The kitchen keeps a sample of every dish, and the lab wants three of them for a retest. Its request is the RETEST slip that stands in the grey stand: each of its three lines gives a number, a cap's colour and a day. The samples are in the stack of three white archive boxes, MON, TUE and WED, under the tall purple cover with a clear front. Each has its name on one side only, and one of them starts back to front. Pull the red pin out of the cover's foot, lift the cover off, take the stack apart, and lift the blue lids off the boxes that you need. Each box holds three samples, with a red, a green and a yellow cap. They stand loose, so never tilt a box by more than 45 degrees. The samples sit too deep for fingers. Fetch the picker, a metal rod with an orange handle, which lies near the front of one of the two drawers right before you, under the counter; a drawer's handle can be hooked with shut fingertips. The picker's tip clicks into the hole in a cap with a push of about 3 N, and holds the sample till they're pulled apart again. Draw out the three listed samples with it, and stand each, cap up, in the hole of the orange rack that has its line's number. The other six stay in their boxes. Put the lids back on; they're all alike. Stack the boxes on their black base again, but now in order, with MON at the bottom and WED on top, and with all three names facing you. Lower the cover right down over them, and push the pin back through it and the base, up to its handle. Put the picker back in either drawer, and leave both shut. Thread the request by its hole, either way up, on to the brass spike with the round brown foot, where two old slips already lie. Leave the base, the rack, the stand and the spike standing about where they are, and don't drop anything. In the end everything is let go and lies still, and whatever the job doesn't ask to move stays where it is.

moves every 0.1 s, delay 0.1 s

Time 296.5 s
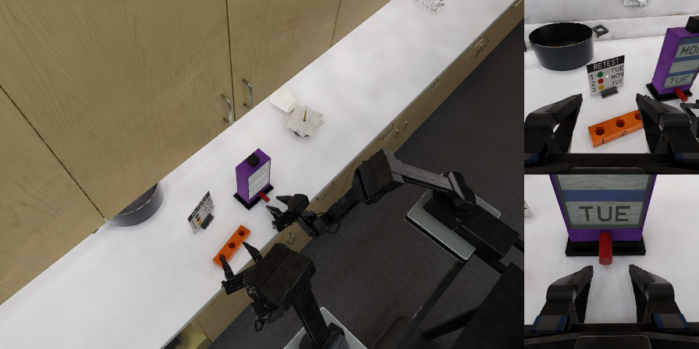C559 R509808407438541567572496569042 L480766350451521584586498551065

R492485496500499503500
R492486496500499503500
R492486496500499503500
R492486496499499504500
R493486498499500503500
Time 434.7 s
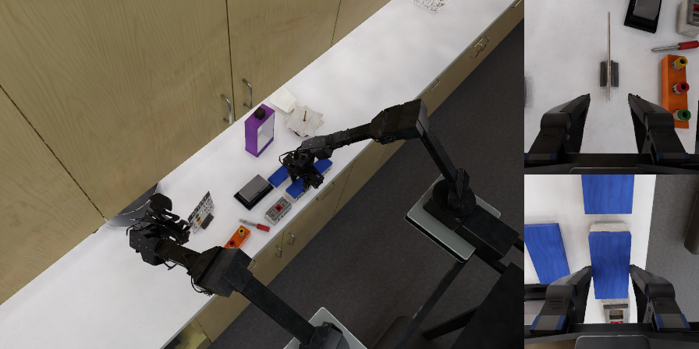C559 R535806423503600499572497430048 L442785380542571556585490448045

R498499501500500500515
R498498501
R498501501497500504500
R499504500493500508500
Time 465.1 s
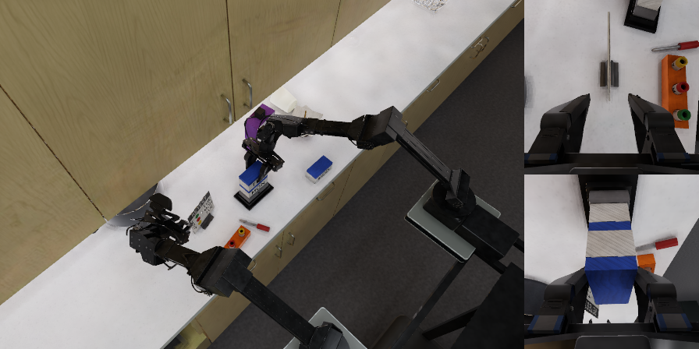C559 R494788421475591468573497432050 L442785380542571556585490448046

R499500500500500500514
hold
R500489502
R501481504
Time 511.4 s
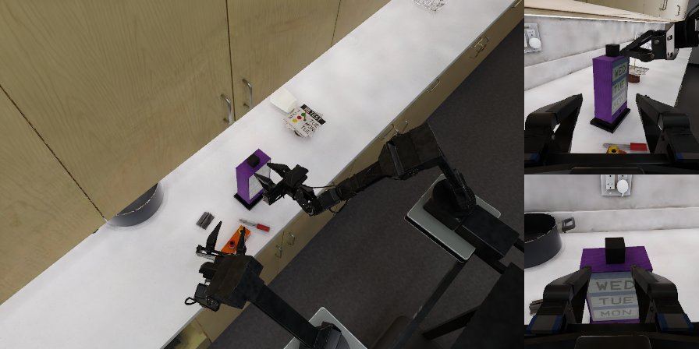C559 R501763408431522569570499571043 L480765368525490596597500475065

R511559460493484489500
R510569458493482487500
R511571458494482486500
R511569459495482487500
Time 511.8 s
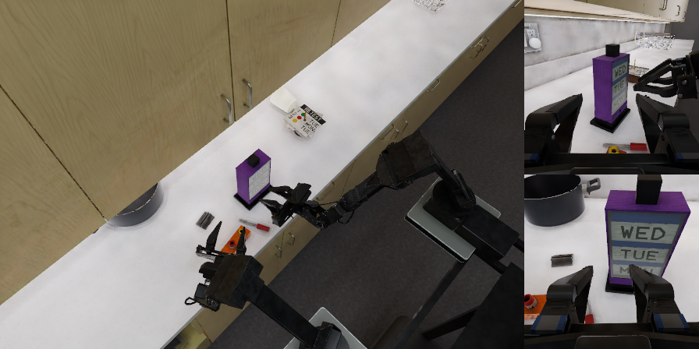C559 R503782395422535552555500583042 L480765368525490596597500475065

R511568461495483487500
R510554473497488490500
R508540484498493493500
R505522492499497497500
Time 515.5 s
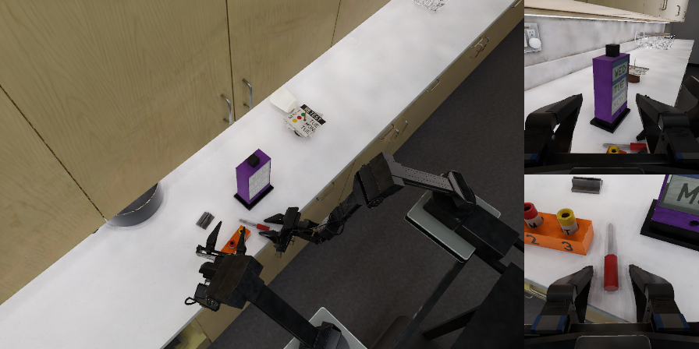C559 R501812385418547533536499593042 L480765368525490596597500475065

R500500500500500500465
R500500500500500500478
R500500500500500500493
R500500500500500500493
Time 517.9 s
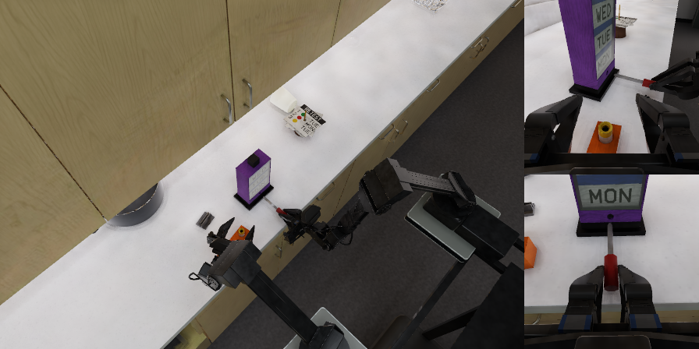C559 R517806397435539565570499571014 L488792383540519590591499459065

L500508504
L498502501
hold
hold
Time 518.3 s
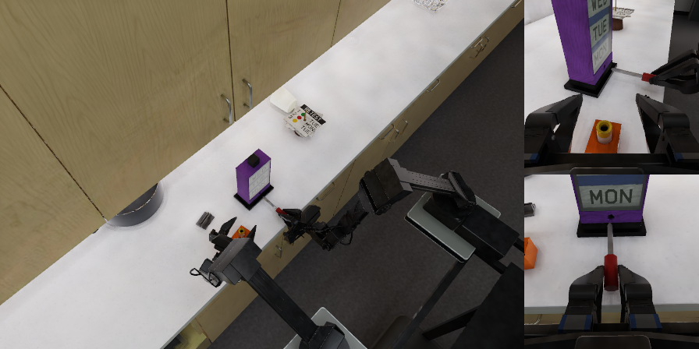C559 R517806397435538565570499571014 L489794384541520589591499458065

L498500501
hold
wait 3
R498499503499501499490
R496499506
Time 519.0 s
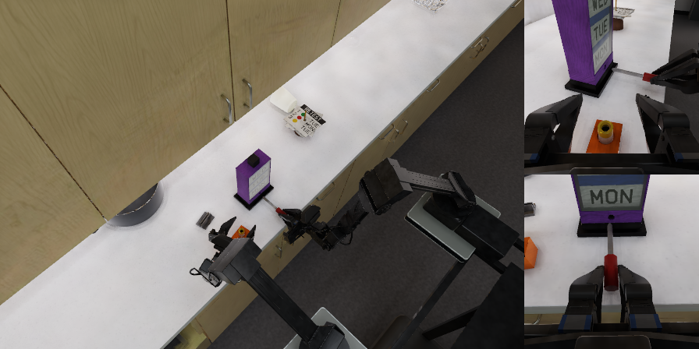C559 R517807397435539565570498571014 L489794384541520589591499458065

R494498507
R492496508
R493496504
R495497502
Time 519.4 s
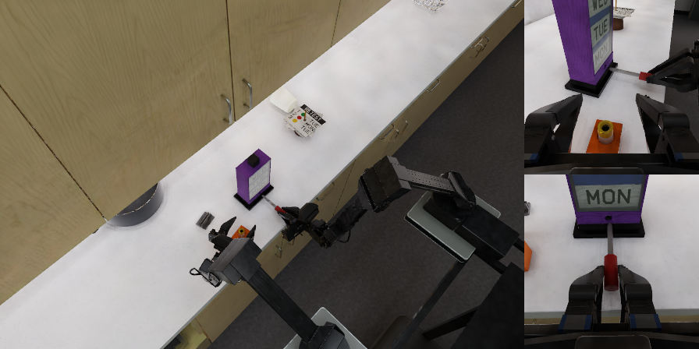C559 R516807400436540565571498571014 L489794384541520589591499458065

R497497500
R497497500
R497497500
R498497500
R498498500
R499498500
R499498500
R499498500
R499498500
R499498500
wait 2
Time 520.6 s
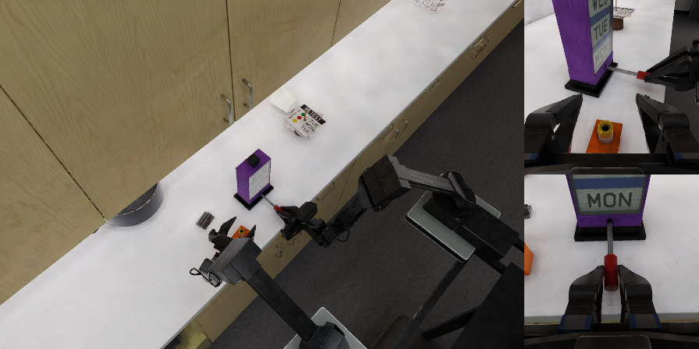C559 R515806400436540565571499571014 L488794384541520589591499458065

hold
R498499501
R498499502
R497500503
R498500503
R497500503
R497500502
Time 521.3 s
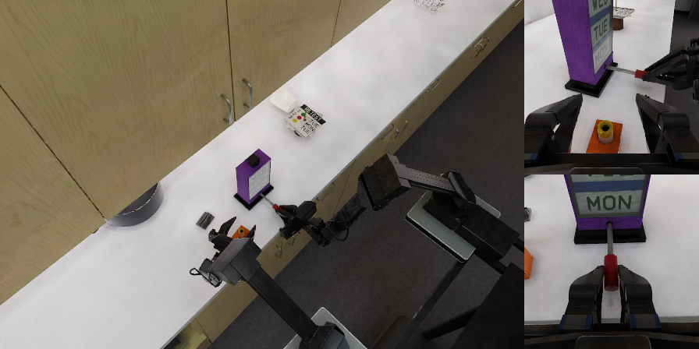C559 R514806400436540565571499570014 L488794384541520589591499458065

R497500503
R497501503
R497501503
R497501504
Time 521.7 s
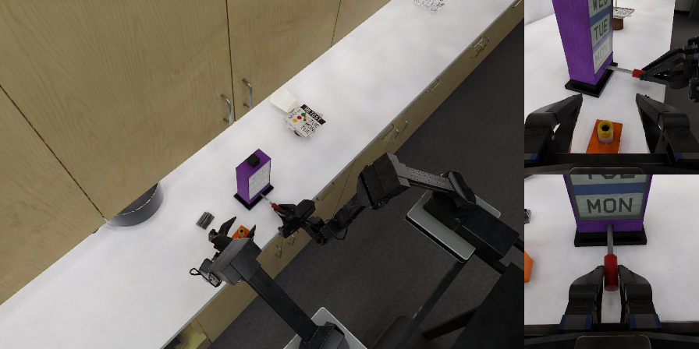C559 R513806401436540565571499570014 L488794384541520589591499458065

R498501504
R497501504
R497501504
R497501503
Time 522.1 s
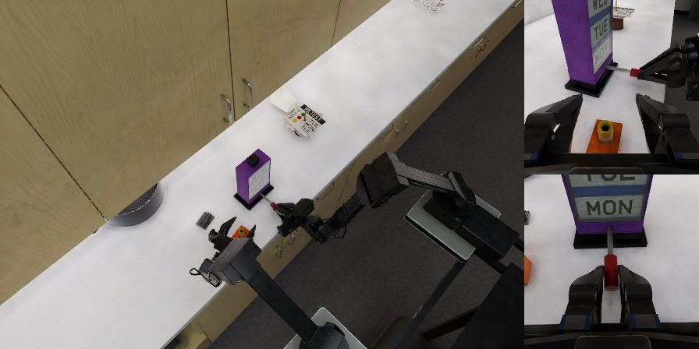C559 R512806402436540565571499570014 L488794384541520589591499458065

R498501502
R499502501
R500502501
R500502501
R500502501
R500502500
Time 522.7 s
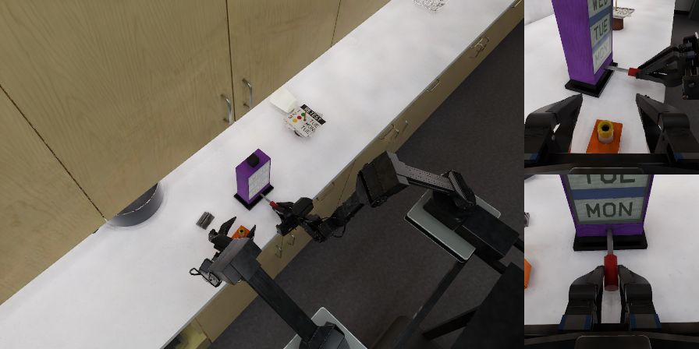C559 R512805403436540565571499570014 L488794384541520589591499458065

R500502500
R501503500
R501502500
R501502499
R501502499
R501502499
R501502500
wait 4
R496499503501501501490
R492499507
R488499512
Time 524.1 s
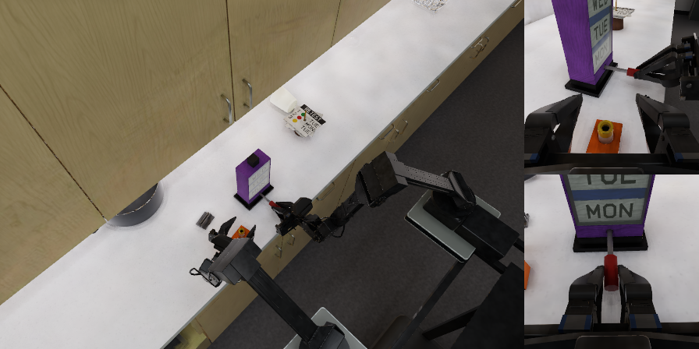C559 R511806404436539566571499570014 L488794384541520589591499458065

R485499514
R485499514
R486499512
R491499508
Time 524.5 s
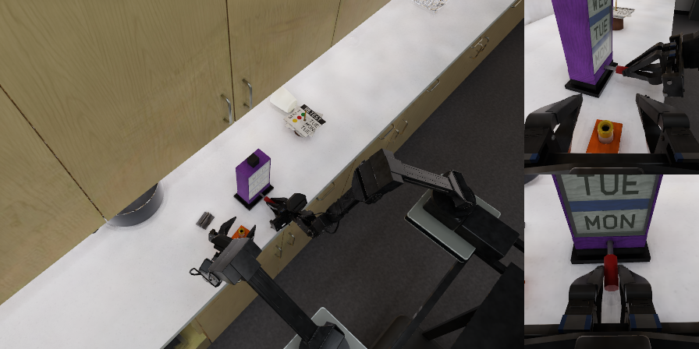C559 R506806408436538566571499570014 L488794384541520589591499458065

R495499504
R498500501
hold
hold
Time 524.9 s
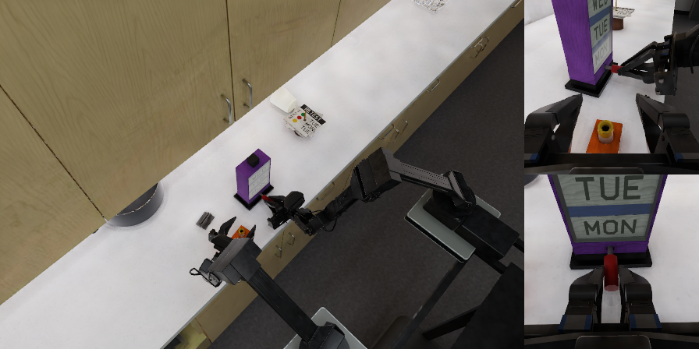C559 R505806409436538566571499570014 L488794384541520589591499458065

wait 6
R498500502
R496500504
R494501506
R494501506
R494500506
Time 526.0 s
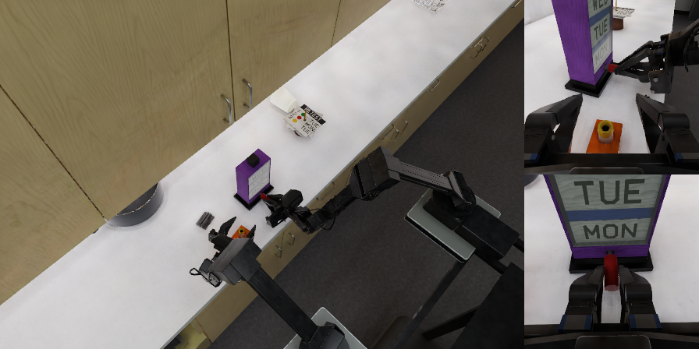C559 R503806411436538566571499570014 L488794384541520589591499458065

R494500506
R497500504
R498500501
hold
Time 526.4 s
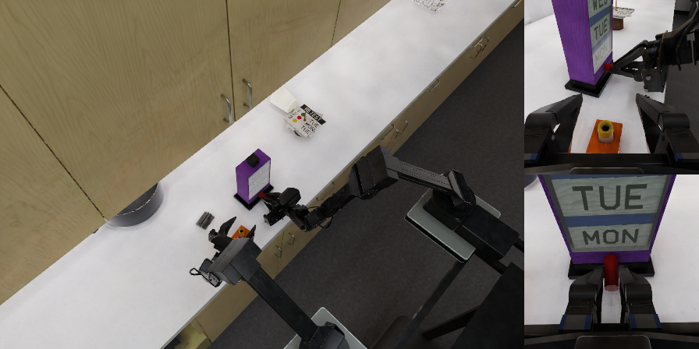C559 R502806412436538566571499570014 L488794384541520589591499458065

hold
hold
R499500500500500500520 L497495493
R499500501500500500520 L494491486
R500500500500500500515 L486477470499499500500
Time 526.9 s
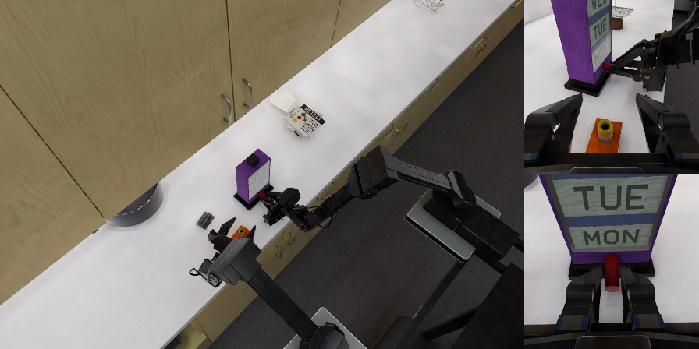C559 R501806412435538566571499570030 L488794382542521589591499458065

L481466458
R508495494 L477460450
R516489487 L477460448499500501500
R522469479502500502531 L485468460
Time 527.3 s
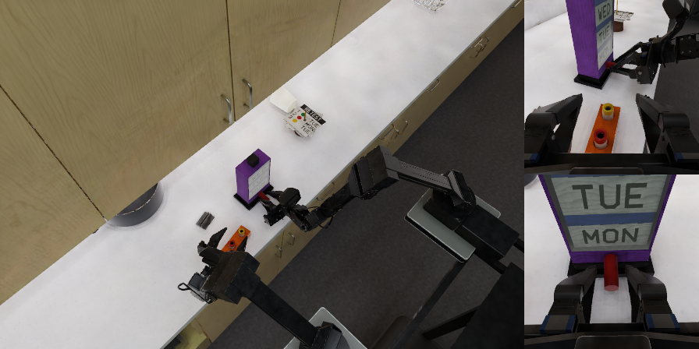C559 R504806412437539567572497570033 L480782366540522589591498459065

R523450469503499505531 L492477472
R523432468506499509519 L499487486
R523423471508500511500 L501493495
R519434480507500509500 L502496498
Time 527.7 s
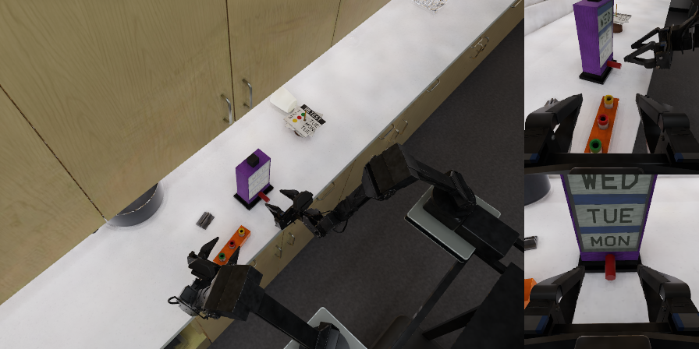C559 R512787402434530569571498570063 L477777359541523588591499458065

R515451485505500506500 L501496499
R509473493503500503500 L502496500
R505486496 L501496500
R504494498 L500498500
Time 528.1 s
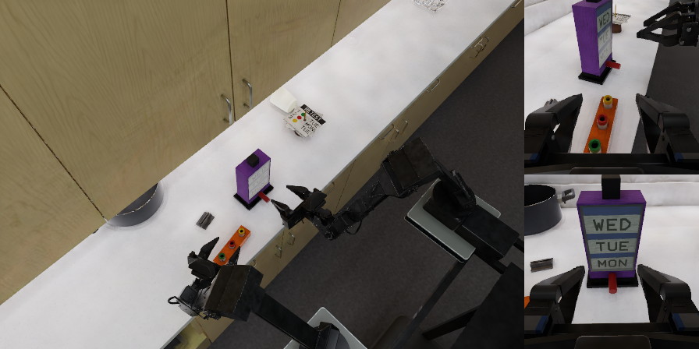C559 R514775399432523570571498570063 L477776359541523588591499458065

R503495498
R502495497
R501494497
R501496497
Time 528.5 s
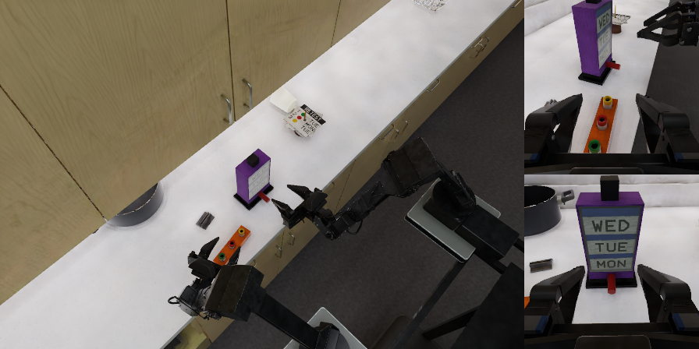C559 R515775399432523570571498570063 L477776359541523588591499458065

R501498499
hold
hold
hold
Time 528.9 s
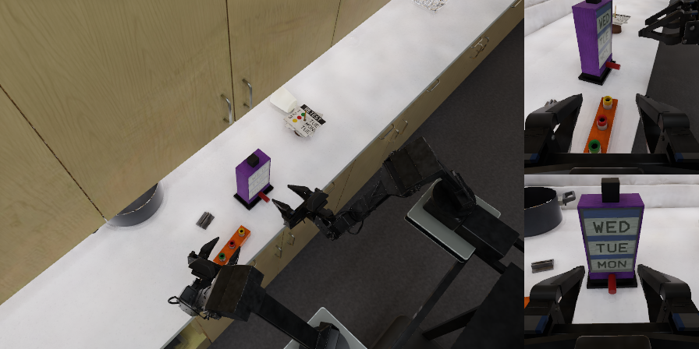C559 R515774399432523570571498570063 L477776359541523588591499458065

hold
hold
hold
hold
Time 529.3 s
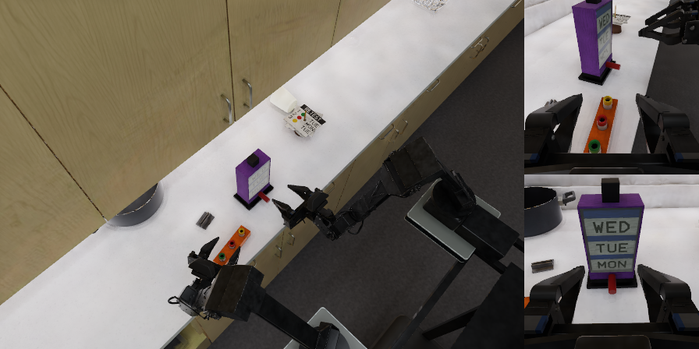C559 R515774399432523570571498570063 L477776359541523588591499458065

hold
hold
hold
hold
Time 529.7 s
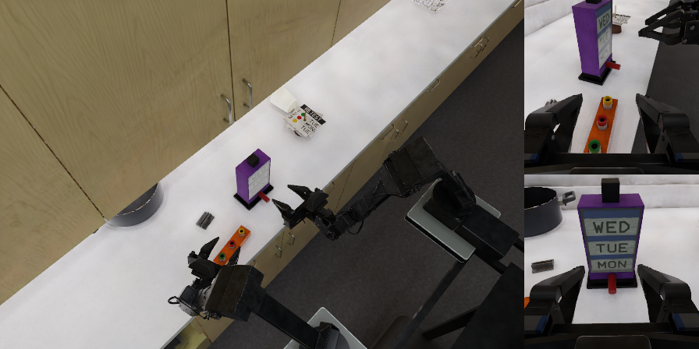C559 R515774399432523570571498570063 L477776359541523588591499458065

hold
hold
hold
hold
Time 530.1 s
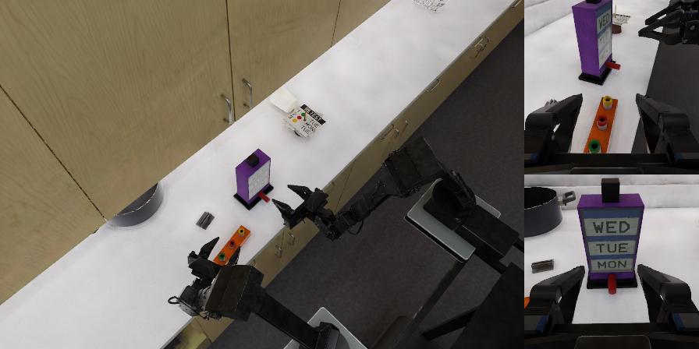C559 R515774399432523570571498570063 L477776359541523588591499458065

done
